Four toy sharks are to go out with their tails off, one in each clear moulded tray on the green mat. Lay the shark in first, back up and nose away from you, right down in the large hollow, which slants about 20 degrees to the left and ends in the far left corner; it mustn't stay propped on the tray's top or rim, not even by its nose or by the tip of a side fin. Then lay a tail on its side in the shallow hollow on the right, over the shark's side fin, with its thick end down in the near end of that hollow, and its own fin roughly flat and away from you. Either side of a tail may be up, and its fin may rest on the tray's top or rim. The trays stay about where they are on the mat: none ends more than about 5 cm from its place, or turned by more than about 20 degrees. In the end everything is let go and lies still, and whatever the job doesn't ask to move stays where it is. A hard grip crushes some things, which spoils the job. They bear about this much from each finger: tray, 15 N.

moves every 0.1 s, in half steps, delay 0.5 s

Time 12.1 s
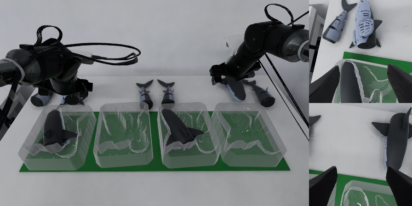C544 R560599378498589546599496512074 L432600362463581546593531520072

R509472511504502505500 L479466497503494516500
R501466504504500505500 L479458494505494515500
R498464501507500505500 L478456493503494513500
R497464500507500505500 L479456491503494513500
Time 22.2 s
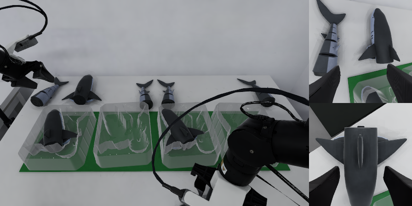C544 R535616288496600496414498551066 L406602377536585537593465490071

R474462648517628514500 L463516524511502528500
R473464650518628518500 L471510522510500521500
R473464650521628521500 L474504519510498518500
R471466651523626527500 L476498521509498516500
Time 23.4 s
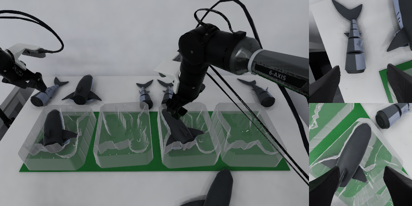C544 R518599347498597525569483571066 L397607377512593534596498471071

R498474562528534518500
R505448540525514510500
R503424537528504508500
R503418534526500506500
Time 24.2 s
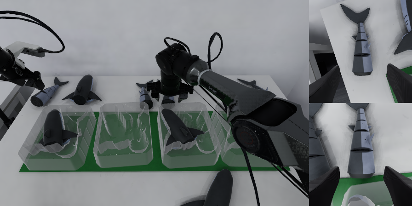C544 R512617373504593536599500490066 L394607379508593537596503472071

R503440519517500504500
R501464510508500503500
R498486504
hold
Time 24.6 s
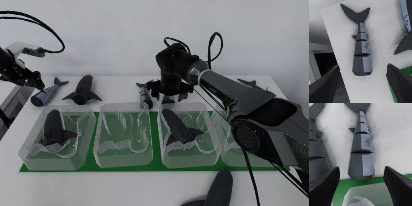C544 R512615374504592539599500490066 L394607379508593537596503472071

hold
hold
R497530500496500498500 L497526500494500500500
R494556500490500495500 L496554501490500498500
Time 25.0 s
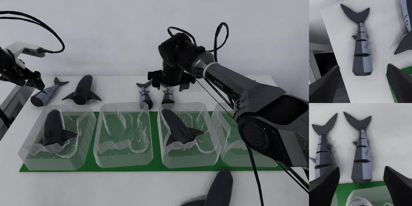C544 R512607377502589546600503490066 L394607379508593537596503472071

R493580501490500495500 L496576501490500498500
R496598498492500497500 L497588500494500500500
R497582497493500498500 L499568498
R496560498 L500548497
R499536498 L503524497499502498493
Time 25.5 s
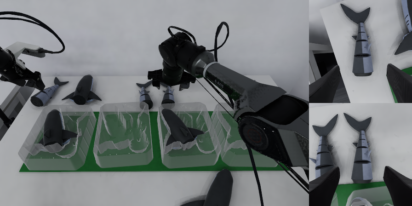C544 R512607377502589546599503490066 L394608380508593536596503472071

R500522497 L505512496499502498493
R502516496499500498492 L506506495499502498490
R502514496497500497492 L506504495499502498493
R503514495497500497490 L506504495497502497490
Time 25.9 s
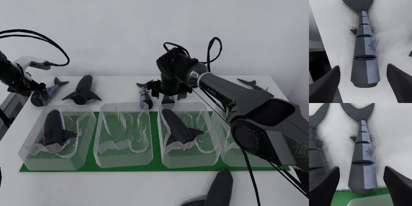C544 R512619377503590543599502490066 L393620380508594534596502473071

R502512496497500497494 L506504495497502497493
R502510496497500497475 L506504495499502498474
R502508496499500498477 L505502496499502498477
R500508494499500498487 L505502496499502498485
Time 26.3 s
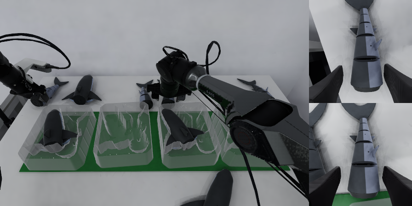C544 R511621378502590543599502490060 L393622380507594534596502473060

R502508496499500498487 L503504497497500500485
R500502494499500498487 L502496496497500500485
R500496494 L502486496
R500478494 L503452495
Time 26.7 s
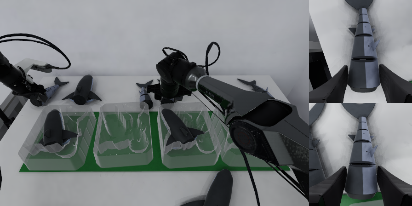C544 R512622378503590543599502490044 L393622380508594534596502472046

R502460496 L503418495
R503412492501498502490 L508372488506498500490
R502370490510496505490 L515338477511496504490
R516366463511496504490 L541346449517494501490
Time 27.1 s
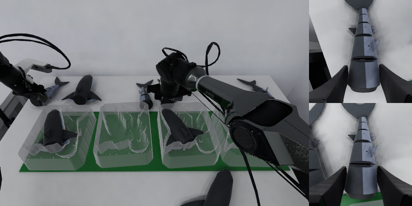C544 R512622378503590543599502490044 L394622380508594534596502472045

R529372438514496501490 L564370427517490498490
R539406419518496500490 L587412405521488497490
R539436414524494500490 L597442401525486495490
R543460405530492501490 L604466397530484495490
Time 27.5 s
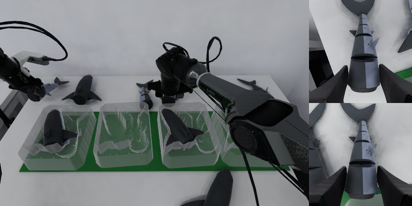C544 R513616377505591542599500489044 L395611378510594532596499472045

R546470397534490503490 L604480397532484494490
R551482390535490501490 L606498396533482493490
R553490389535490501490 L604510400533482493490
R544506404530490501490 L592532413530482492490
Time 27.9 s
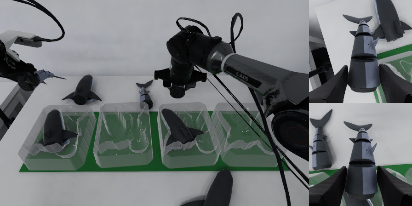C544 R519598366505588547600499491044 L407591364509591540597501475045

R537518421524492500490 L579546427527484495490
R521526453516494500490 L545550464520488499490
R510530475509496498490 L523546493514492501490
R502524493503498495490 L507526518510496502490
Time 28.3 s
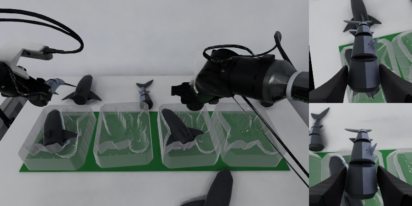C544 R529593347503579562600500495044 L427587342509584553598501482045

R500520500500500494490 L501512526508498503490
R500516503499500493490 L498504528507500505490
R503518503498500491490 L497504527505502506490
R504518505498500491490 L497504527505502506490
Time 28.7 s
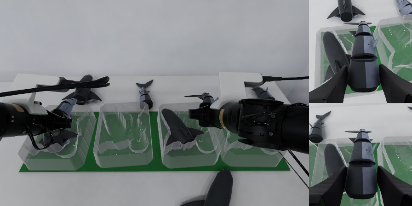C544 R536593334499569572600504498044 L440593326507577563600499490045

R504518505498502491490 L497506527505502506490
R503518503496502493490 L498506523504502505490
R503516503498502494490 L500504516
R503508503 L499502508
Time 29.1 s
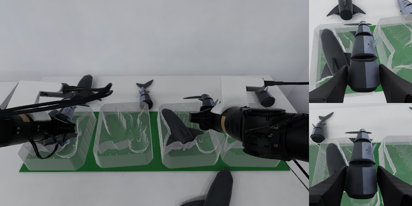C544 R536594333497567574600505499044 L440595325506576564600498493045

R504502502 L500498506
L500496503
R504498502 L500496503
hold
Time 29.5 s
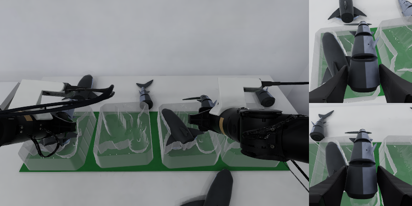C544 R535595333497568573600503501044 L440596328505575566600500492045

hold
hold
hold
hold
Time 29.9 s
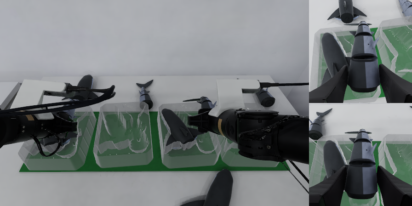C544 R535596333499568573600502500044 L440596328505575566600501492045

R499508498496500498490 L500508503499496496490
R499516498490500495490 L500516506501492492490
R498534483481500490490 L498532491488492489490
R500548469474500485490 L498550473476494484490
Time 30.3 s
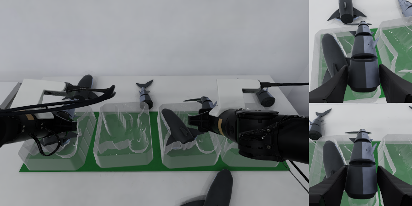C544 R536596333499568573600502500044 L440596328505575566600501491045

R499556464470502483490 L498562457464500483490
R497560466469502485490 L500568450460502484490
R496554474473500487490 L503562458461504486490
R498546483477500488490 L505556466464504486490
R498532489482500492490 L508540475473502487490
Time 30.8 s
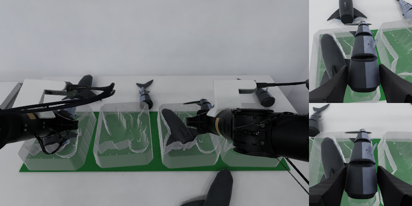C544 R535599332501572570600499499044 L440598329506575565600498493045

R498520491488500495490 L510526481480502488490
R499512493492500499490 L510516484487500490490
R500508494 L510512484489500493490
R502504496496500501514 L510508484492500494514
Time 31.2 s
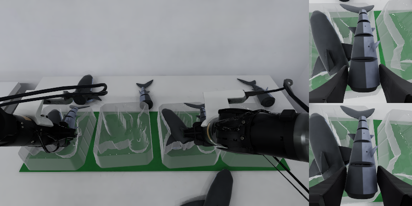C544 R535607328509581558599489499044 L439606325511585552599490494045

R502502496498500501511 L511508482492500494509
R503502497498500501507 L511508482492500494505
R503504497 L510510484492500494500
R503500497 L510502484492500494500
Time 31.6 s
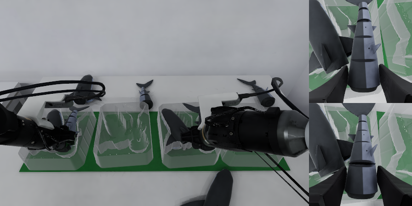C544 R535610327512584553599486500044 L439609324514588546599487494045

R500496497 L507496486493500495500
R500490497 L504474489
R502482499 L502452493
R502462499 L500406500500498500520
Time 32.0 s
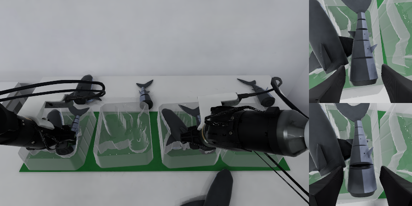C544 R535610327512584553599486500054 L439609324515588546599487494054

R500444500 L497372503498498501520
R500442476497512505520 L489388554500496506510
R501446449492522509520 L482422602502496509500
R499472406485536516510 L476474641502494511500
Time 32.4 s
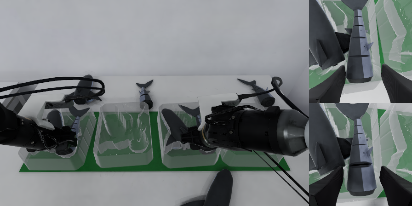C544 R535610327512585552599486501054 L440608323517589543599484494054

R495494378479546521500 L478510656503494513500
R494512370477550522500 L479528660505492512500
R500522371476548521500 L480532664509492513500
R500524387479542515500 L480528664512494514500
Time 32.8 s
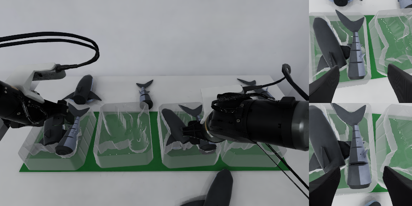C544 R536603325513585550599486497068 L439590329516588544599485494073

R501522399480538514500 L479524660515494514500
R502520419485532510500 L481514635515496511500
R504520431485526507500 L484502614515496511500
R505516451490518503500 L491482579513498510500
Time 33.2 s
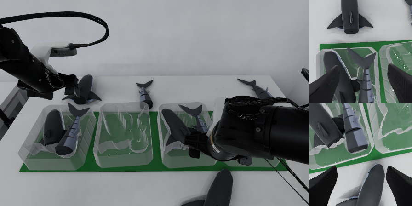C544 R534601307514592538597496475073 L436594354509590543600491498073

R506514464492512499500 L495468552512498508500
R506512476493506498500 L498456525512498505500
R507512484495504497500 L499446511511500504500
R507512486496502495500 L498442504511500504500
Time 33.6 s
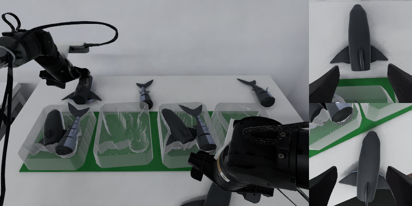C544 R534603293511596527590502456073 L433606379503590544600497500073

R508512488496502495500 L500440503511500504500
R507512489496500495500 L500442503512500505500
R507512489496500495500 L500442503513500502500
R505510490 L500446503511500504500
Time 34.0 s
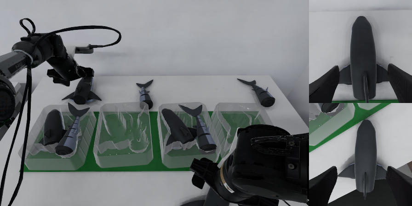C544 R534603289510597524587503450073 L432611388500589545600499502073

R503506495 L498458501510500502500
R502504496 L500478500
R502504499 L500494500
hold
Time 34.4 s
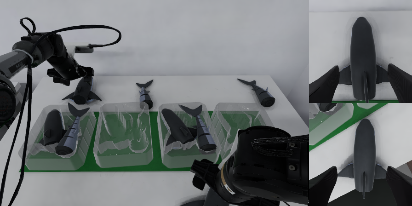C544 R534604288511597523586503450073 L432610388500589545600499502073

L500506500
L501504502
L500504503
hold
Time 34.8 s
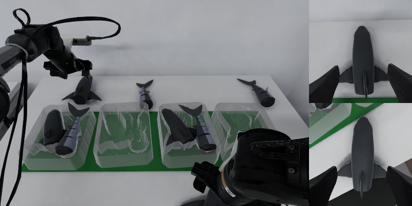C544 R534604287511597523587502450073 L432603388499587549600500502073

hold
hold
hold
R496522495502502499500 L500530500495500504500
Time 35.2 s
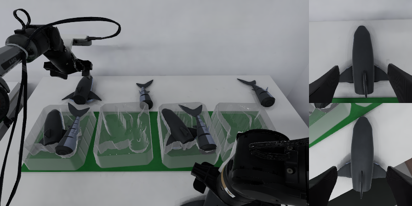C544 R535605287512597522587501450073 L432603388499587549600500502073

R492546491502504499500 L501558502492500509500
R489568493 L503582503492500509500
R487576500 L503594503494500505500
R490558506 L500572503
R492538507504498505500 L498548504
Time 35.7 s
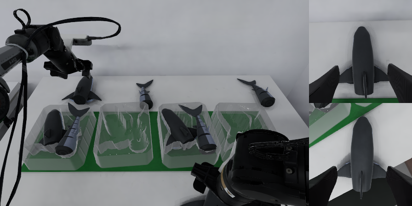C544 R535605287512597522586501449073 L432603388499587550600500502073

R492516507504498505495 L498522501500500500495
R494506505503498503495 L498508501500500500495
R495500504503498503491 L497502500500500500491
R495500504503498503494 L497502500498500501493
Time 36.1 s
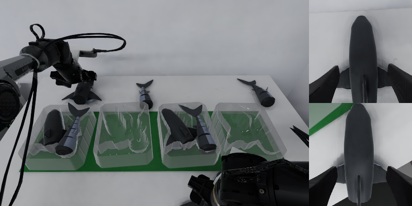C544 R534616285515597521585498447073 L432616388496588547600504501073

R497500503501498502491 L497502500498500501491
R495498504501500502494 L499502498498500501494
R497498503501500502477 L497502500498500501477
R497498503501500502479 L497502500498500501479
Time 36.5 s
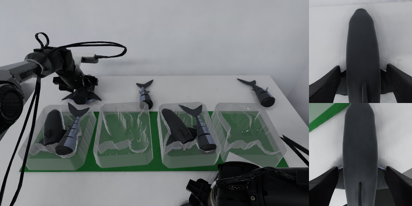C544 R534619285514597522585500447067 L432620389496588547600504501067

R497498503501500502488 L497504497498500501488
R498498501501500502488 L497504497497500500488
R498494501501500502488 L499498496497500500488
R498488501 L497490497
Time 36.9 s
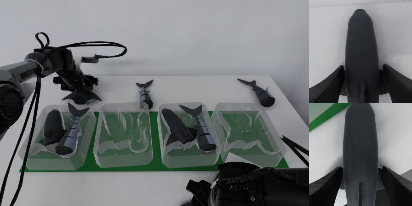C544 R534619286513597522585500448054 L432619389496588547600504501054

R500464500 L500460494
R501442502 L499432493
R516404528502486499490 L518388474503494497490
R533380551500474497490 L535346457507490496490
R557390591500456494490 L567350424510480494490
R575412618500442494490 L592378398512476492490
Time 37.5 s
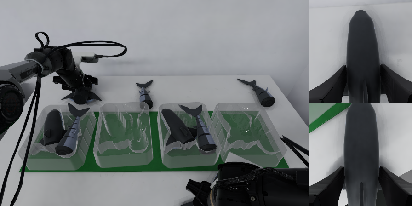C544 R534619286513597522585501448050 L432619389495589546600505501050

R582444635502432493490 L609432378511470491490
R581462644503426495490 L611474371507468489490
R575476649505424496490 L606502372508466491490
R569486657506424498490 L605514376508466491490
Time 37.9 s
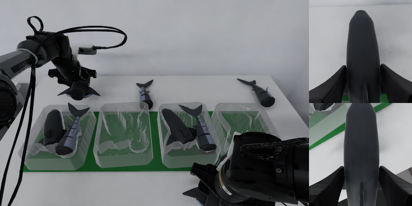C544 R536606292511596524589501455050 L434606383494590543600504505050

R557492641508432501490 L592524392508468493490
R548492627510440502490 L581528404506472495490
R528488594512458505490 L552526432504478499490
R514482572514472507490 L529522451504484502490
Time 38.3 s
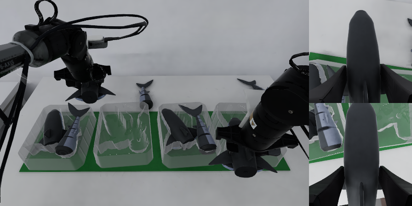C544 R551598312508597523599495487050 L452595363490589545598500522050

R501476547515486508490 L505512475501490504490
R492472533515494508490 L491506489499496508490
R488470526515498508490 L487504498498498510490
R487468525515502508490 L486506499499500511490
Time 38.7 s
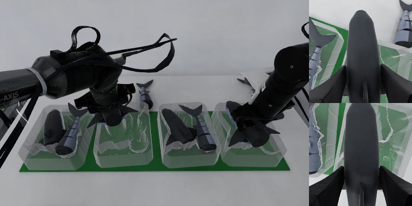C544 R563601331502598520597493524050 L469598344487588546592494538050

R488468523515502508490 L486506499499500511490
R488470523513502510490 L486504499499500511490
R490474519512502508490 L487506498498500510490
R493478514511500507490 L490506498498500507490
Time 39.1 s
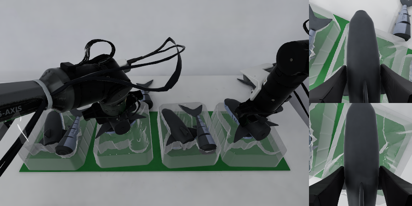C544 R565602335500598520594493533050 L473600340487587547590491543050

R498484507508500503490 L494506500
R500490503 L497506500
L499506498
L499504498
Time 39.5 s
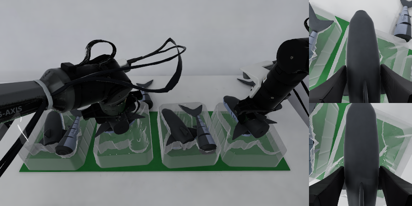C544 R564601337499598522594494532050 L472599340485587547590493542050

hold
hold
hold
R503514497 L502510499
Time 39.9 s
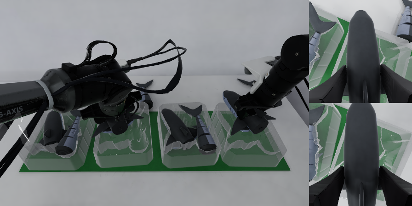C544 R564598339497596526595495532050 L471599340483587547590494542050

R506526495497502500490 L504520499499500498490
R502548496500502494490 L504544499502500493490
R499568496502502487490 L503560500504502486490
R496576498502500490490 L505566503505502488490
R496578501499500493490 L505564506505502490490
R496568501 L507560508502498493490
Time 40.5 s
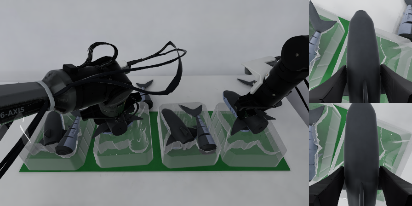C544 R564599339497596526595495532050 L471600339482587546590496543050

R497564497 L507570502498498491490
R497546500 L509568498495496491490
R497532503 L503544497498496494490
R497520500 L500520500
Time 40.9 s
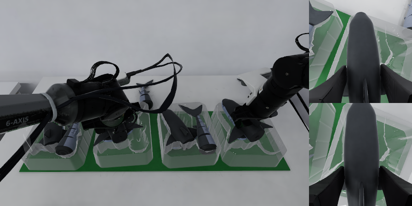C544 R564608338500596528595491530050 L470607339485586548591493541050

R497520497 L499518498
R498520494497498497514 L499516496496498498514
R498520494496498498509 L498516494496498498509
R496520493495498497505 L498514494496498498505
